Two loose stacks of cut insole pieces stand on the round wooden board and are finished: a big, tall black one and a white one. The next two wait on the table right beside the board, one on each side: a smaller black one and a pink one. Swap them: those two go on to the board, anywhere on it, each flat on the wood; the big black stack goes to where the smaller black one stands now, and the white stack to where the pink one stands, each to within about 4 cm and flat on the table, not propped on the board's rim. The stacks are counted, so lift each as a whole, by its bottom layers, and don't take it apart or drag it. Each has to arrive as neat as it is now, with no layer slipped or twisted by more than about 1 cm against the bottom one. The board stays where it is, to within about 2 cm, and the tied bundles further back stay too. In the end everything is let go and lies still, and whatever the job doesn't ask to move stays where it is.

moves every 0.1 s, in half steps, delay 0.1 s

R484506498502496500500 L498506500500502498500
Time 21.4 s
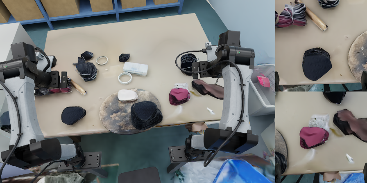C557 R572643367498587549600499505098 L409643354497588547600500506098

R467512498502494500500 L498512501500504498500
R434522494506484501463 L492524500499506496460
R408524490512478501463 L487528503501508494460
R381532483514470501482 L483536502502510492460
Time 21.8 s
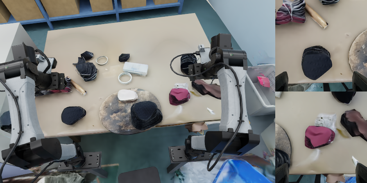C557 R567646368495588548599500511080 L408646354498589545600499507077

R365540482516466504500 L482542500504512493460
R358546482513464505500 L480544499504512493460
R356550482511462505500 L480544497504512493473
R356550482511462505500 L480542499504512491490
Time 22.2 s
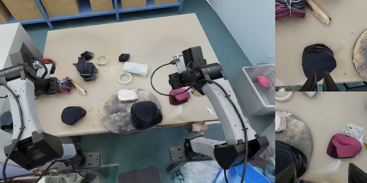C557 R540655366479583552593499538062 L403656353503591542600494506005

R357550480511460507500 L480542499504512491500
R357550478509460506500 L479544501504512491500
R355556479507458506500 L479550503502512490500
R353562479505456503500 L479554503500512490500
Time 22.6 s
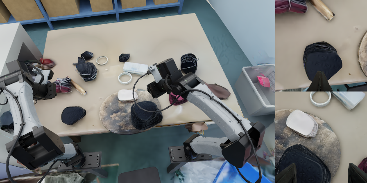C557 R513663363461577550579500561062 L398664352508591541599489505000

R353564477505454503500 L478554505502512490500
R350562474505452505500 L476552505502512490500
R348562471507448506500 L477552503502512490500
R349560470504446507500 L477552503502512490500
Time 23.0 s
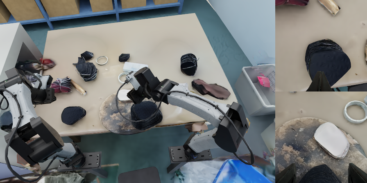C557 R487673361447573543563499578062 L393674352513591539599484503000

R348562465504444507500 L477552503502512492500
R344554466506444510500 L475552502502510492500
R335536468507442514500 L475552502502510490500
R332524472508442518500 L475554502502510490500
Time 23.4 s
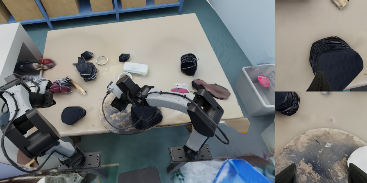C557 R463687357436571528540500591062 L389683351518591536598480501000

R331522474508442518500 L475554502502510490500
R346522475506448518500 L479548503502510490500
R358518476506452516500 L479544503502508490500
R389506481504464515500 L485532504504506493500
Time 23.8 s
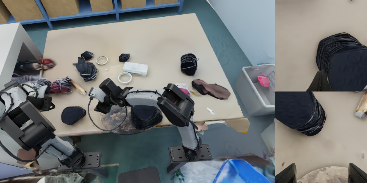C557 R439696355427567512517501599062 L384692350524591533597475500000

R413496487505472514500 L489524503503504495500
R445486489505482512500 L495510505505504497500
R463482491504488509500 L497504505507502498500
R476480490504490507500 L497502505507502498500
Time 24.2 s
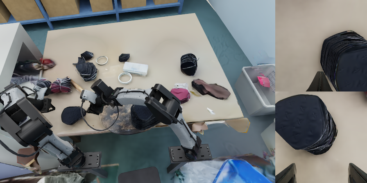C557 R429699354424564505507501600062 L383696350526591531596473499000

R475480492504492507500 L499502506507502498500
R478484490502492507500 L499502506507502498500
R478484490502492507500 L501502506505502497500
R483488492503494505500 L501500504
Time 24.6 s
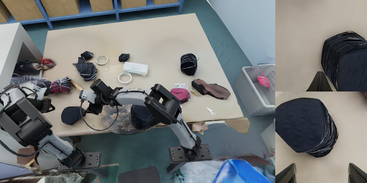C557 R427698354423563504505500600062 L382696350526591532596473499000

R491492496501496504500
R494496499
hold
hold
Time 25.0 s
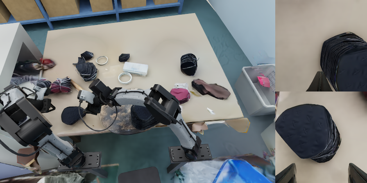C557 R425697353421562502502499600062 L383696350528590533596471498000

hold
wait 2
R500522498 L492518498501502502500
R499544496500502498500 L486538497
R503582488498502493500 L494564492
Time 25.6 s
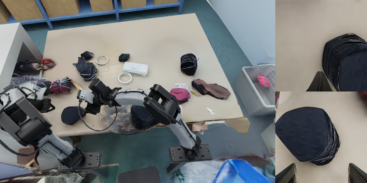C557 R424696353420559503502498600062 L381697351526590535596473497000

R511616482495502488500 L503580488
R510616486493502488500 L515576489495500495500
R504598493495504488500 L525566490495498495500
R500568500496504491500 L532548493
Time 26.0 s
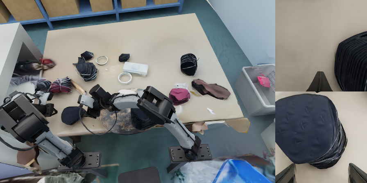C557 R422708352419559502501498600062 L381710350526590535596473497000

R498546501497504495500 L540536495
R497532505 L535530498
R498524508 L529526501497500497500
R501516506 L516516500
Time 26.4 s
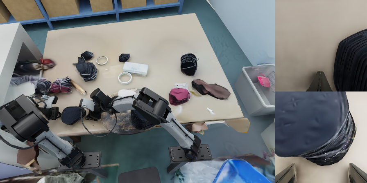C557 R421716352421561501501499600062 L384716350527590535596472498000

R503514505 L517514498
R505514503499504496500 L518514494
R505514503499504496500 L518514494494502499500
R505514503499504496500 L518514494494502499500
R505512503499504496500 L518514494494502499500
R505514503499504496500 L516514494494502499500
R505512503 L516514494494502499500
R506512501 L516514494494502499500
R506512501 L516514494494502499500
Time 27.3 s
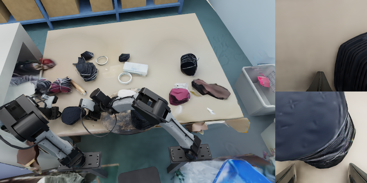C557 R421716352420560501501499600062 L384716350526589536596473498000

R506512501 L516514494494502499500
R506512501 L518514494494502499500
R506510501 L516514494494502499500
R506510501 L516514494494502499500
R504510501 L516514494494502499500
R504510501 L516514492494502499500
R484506496 L516508494492500500500
R467500492497502495500 L514500493487498501500
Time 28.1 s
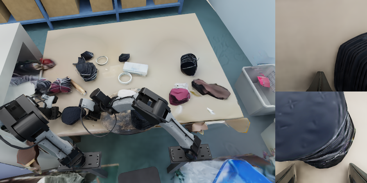C557 R420716352420560502501499600062 L384716350526589536596473498000

R462494487498500500500 L529500493490498500500
R465488481499496504500 L543498492495500497500
R469478474498492508500 L553496494498502491500
R469468468499488512500 L556494497501504486500
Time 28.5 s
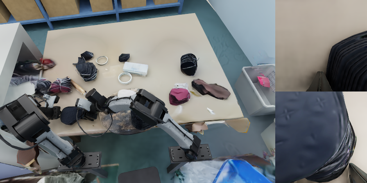C557 R416716353422562503503499600062 L387716350527590535596472498000

R466462463499486514500 L558494500500504482500
R461456458500486516500 L564494501501506480500
R461458458501486515500 L561494502503506480500
R463458458501486515500 L559494502503506480500
R462458460501486515500 L559494502503506480500
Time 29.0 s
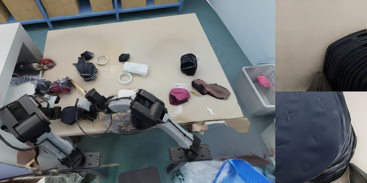C557 R416716353422562503503499600062 L387716350527590535596472498000

R462458460500486516500 L559494502503506480500
R463458458500486516500 L559494502503506480500
R463458458500486516500 L559494502503504480500
R463458458501484515500 L559494502503504480500
R463458458501484515500 L559494502503506480500
R460420460501484523500 L550484506503508486500
R460384460501482531500 L541472510504512491500
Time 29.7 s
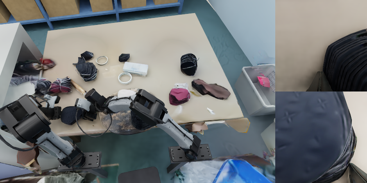C557 R416716353422563504504499600062 L387716350527590535596472498000

R458354461504482534500 L538460513504510491500
R455322464506482536500 L537448517508510492500
R455314464508484537500 L536446521510508492500
R455306464507484539500 L534446523512508493500
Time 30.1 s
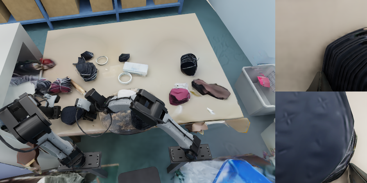C557 R416715352422563503504500600062 L388713349527591533596473498000

R453314466509484541500 L532458522511508490500
R453324466507482539500 L532468520511506490500
R453332464507482539500 L533474518511506490500
R453336464507482539500 L535476519511506490500
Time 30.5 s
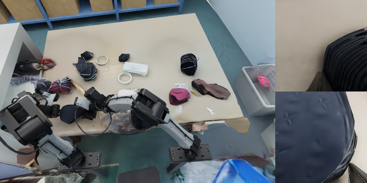C557 R416712352422563504504499600062 L388710350526591533596473497000

R453336464507482539500 L535476519511506490500
R453336464507482539500 L535476519509506490500
R455344464506482536500 L533478516509506490500
R458352463506482534500 L534482514507506487500
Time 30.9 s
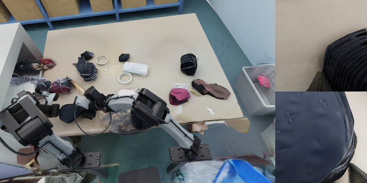C557 R416710353421562504504499600062 L387709350525590534597474496000

R458356461504482534500 L536484513507506487500
R458358461504482534500 L536484513507506487500
R458358461504482534500 L536486513507506487500
R460358461504482534500 L536486513507506487500
R471366466503492530500 L545484511505512487500
R482372471502500527500 L551482510504516484500
R506376466500512525500 L569474511506524485500
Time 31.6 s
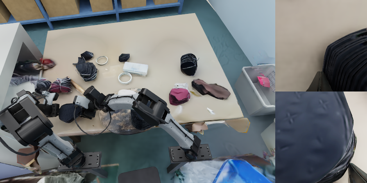C557 R416709353421561505505499600062 L387709351525591534597475495000

R525386465498520524500 L586470511505530487500
R547390468498532524500 L604464511505538487500
R560392473496542524500 L617460512505542487500
R574398477496550524500 L632468509503548486500
